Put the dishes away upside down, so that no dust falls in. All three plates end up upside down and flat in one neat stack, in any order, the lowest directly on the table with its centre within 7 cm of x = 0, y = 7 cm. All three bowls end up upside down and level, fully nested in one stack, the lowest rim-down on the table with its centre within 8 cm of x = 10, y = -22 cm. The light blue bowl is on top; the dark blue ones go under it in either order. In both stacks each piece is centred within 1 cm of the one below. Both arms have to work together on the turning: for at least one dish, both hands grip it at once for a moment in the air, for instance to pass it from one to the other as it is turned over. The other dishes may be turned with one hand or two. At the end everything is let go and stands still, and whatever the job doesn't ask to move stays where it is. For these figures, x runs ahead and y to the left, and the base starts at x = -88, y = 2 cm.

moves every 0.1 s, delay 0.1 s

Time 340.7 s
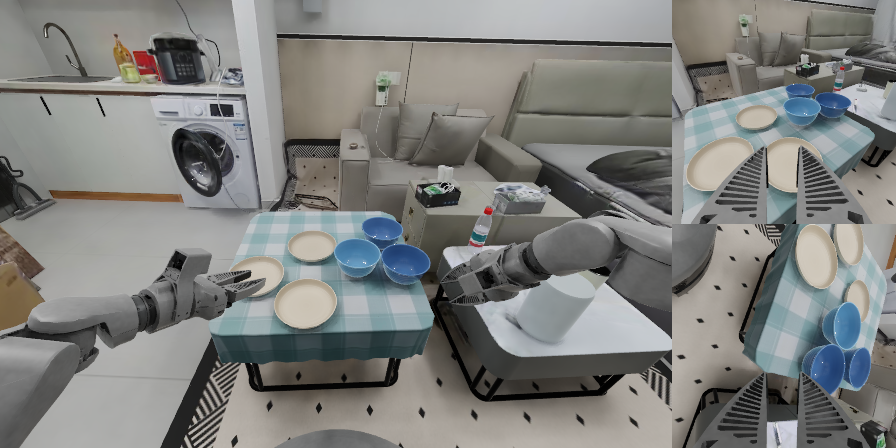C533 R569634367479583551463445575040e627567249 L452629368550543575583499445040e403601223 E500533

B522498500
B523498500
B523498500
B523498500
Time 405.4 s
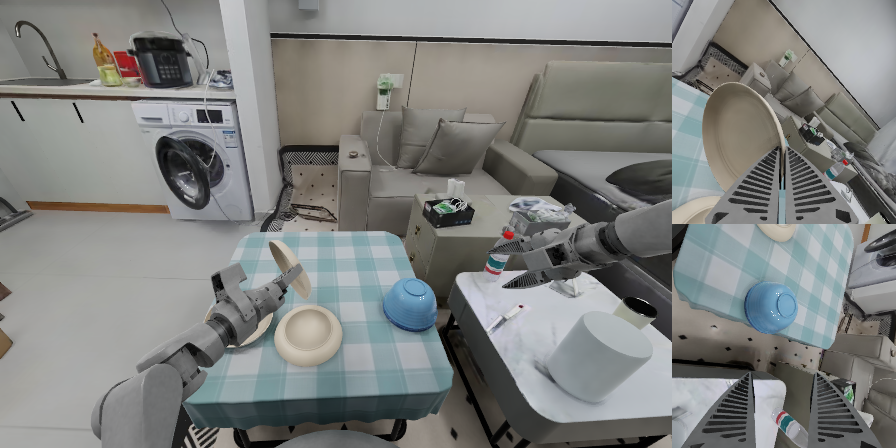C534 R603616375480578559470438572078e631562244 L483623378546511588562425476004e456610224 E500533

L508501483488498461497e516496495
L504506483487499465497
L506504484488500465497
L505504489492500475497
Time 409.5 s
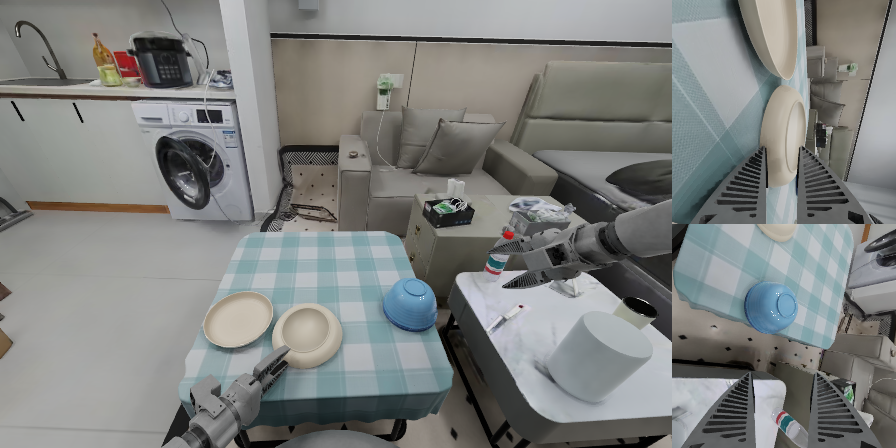C534 R603616375480578559470438572078e631562244 L476670352546525585513403521041e440606209 E500533

L506494512e497502506
L503497506e495500502
L498502501
L500503500
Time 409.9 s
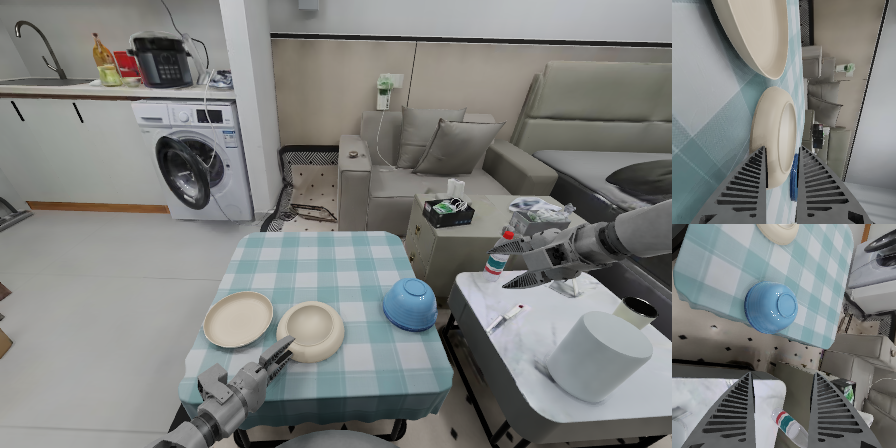C534 R603616375480578559470438572078e631562244 L478667355546523586513403520041e440607211 E500533

L500503500
L500502500
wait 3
L499492497
L497484494
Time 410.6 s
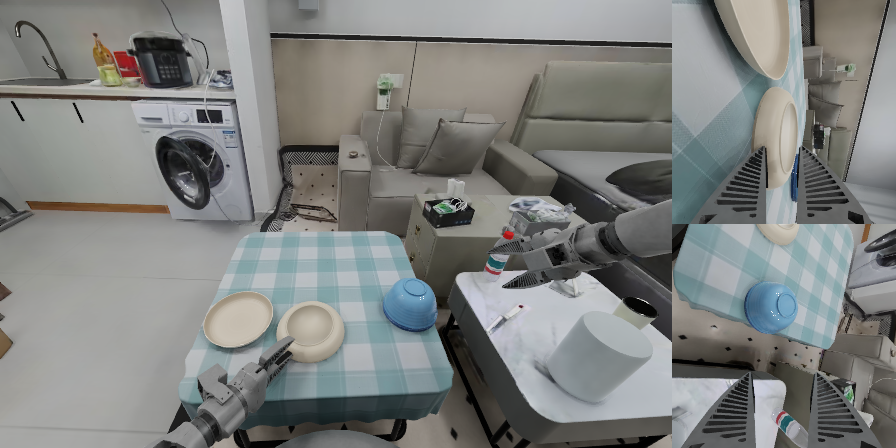C534 R603616375480578559470438572078e631562244 L477667355546524586513403520041e441606209 E500533

L487466487498499500500
L479454482496498501500
L461471488489496505500e499493484
L445495497482494508500e488499502
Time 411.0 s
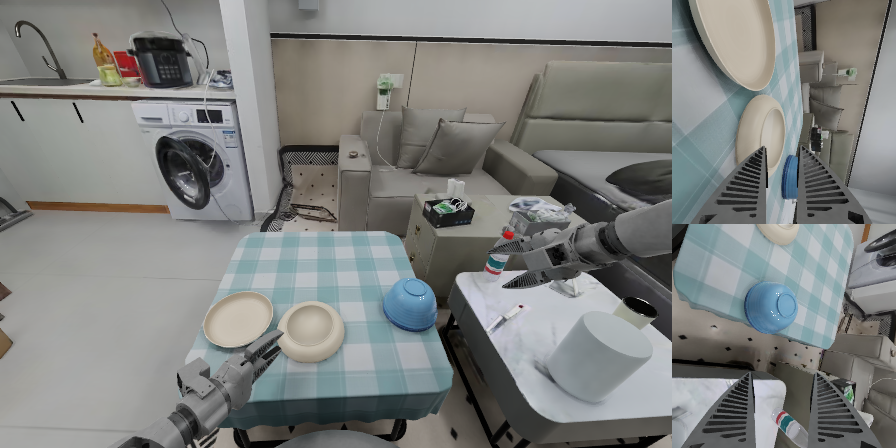C534 R603616375480578559470438572078e631562244 L468654350542532585514405529041e442604205 E500533

L432508504478492511494
L430508509478491511494
L431507512479491511493
L433506513481491510500e431489529
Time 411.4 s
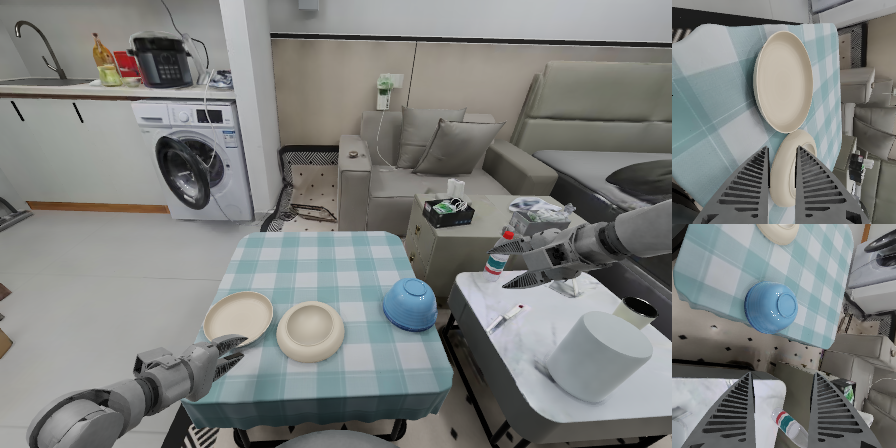C534 R603616375480578559470438572078e631562244 L442662350526564572522423560033e432604211 E500533

L452501512487493507500e419474515
L459506502489495507500e426467510
L476504499495498505500
L489502499
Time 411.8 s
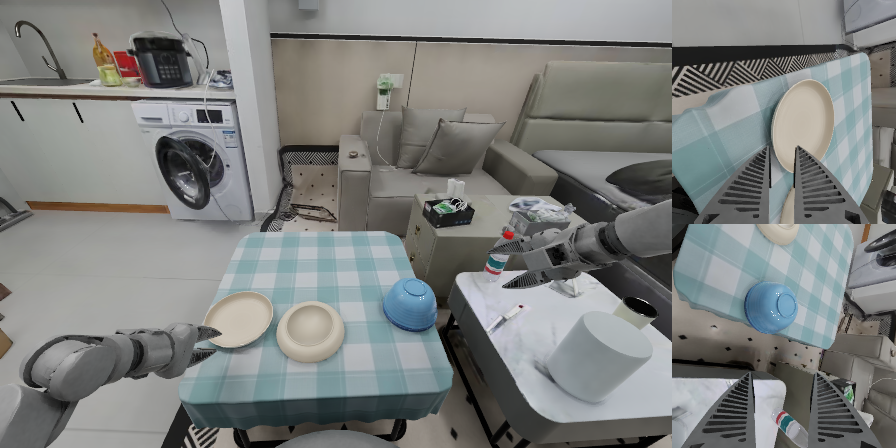C534 R603616375480578559470438572078e631562244 L427662354516575564522434572031e412598217 E500533

hold
hold
hold
L499508505495500501500
L499517510491500503500
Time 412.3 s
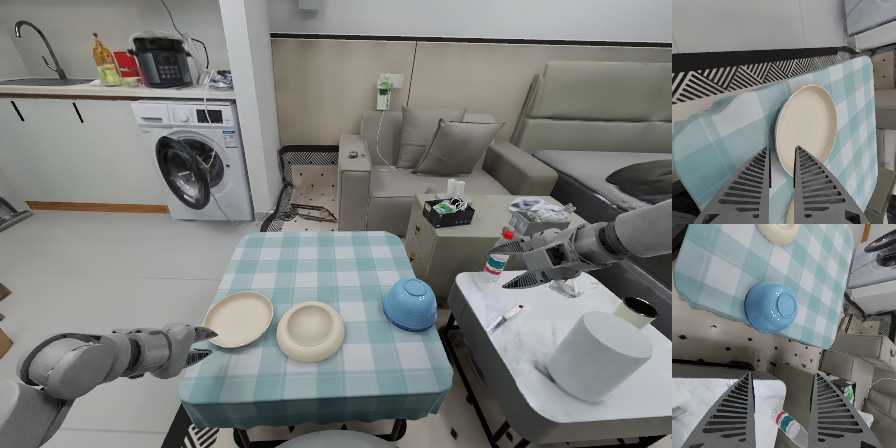C534 R603616376480578559470438572078e631562244 L429665353516577562523436574031e407595220 E500533

L494520516492500504495
L494522519495500503495e479486536
L498518518498500501494e486489528
L496513517
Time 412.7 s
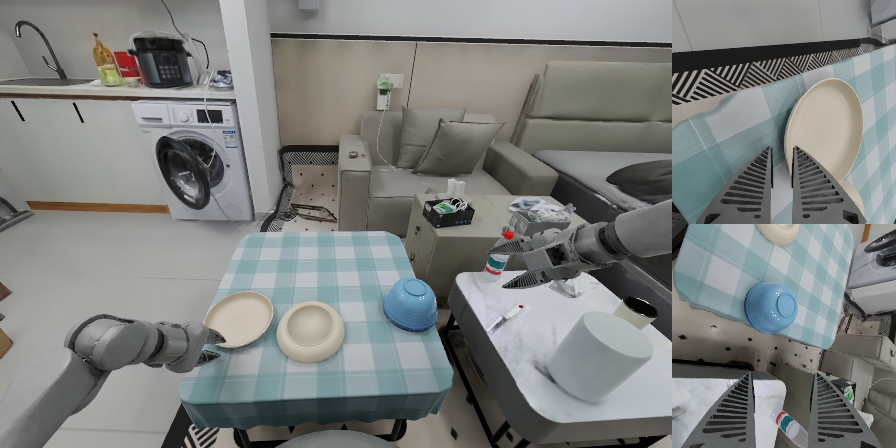C534 R603616375480578559470438572078e631562244 L429675359514583554525444579024e399590231 E500533

L498505511501499500476
L499499506501499500478e496496505
L500498502e496496503
hold
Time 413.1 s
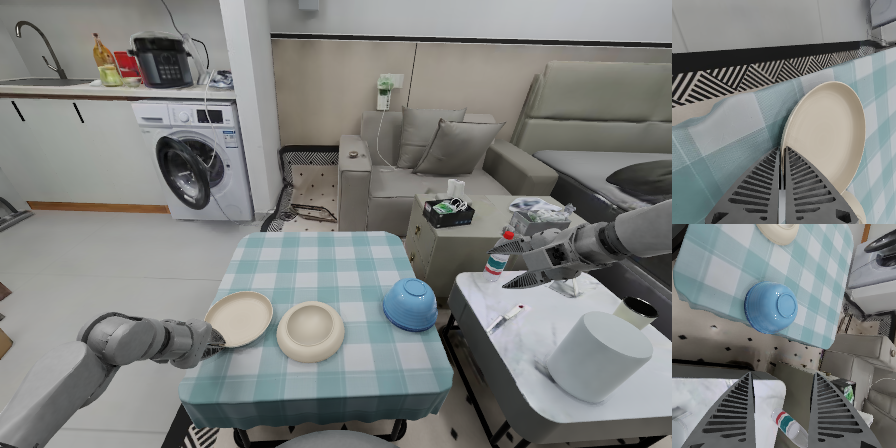C534 R603616376480578559470438572078e631562244 L428677361513583555525444579004e397589234 E500533

hold
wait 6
L500490500503500499497
L500480501507500498497
L502459501514501496497e489483467
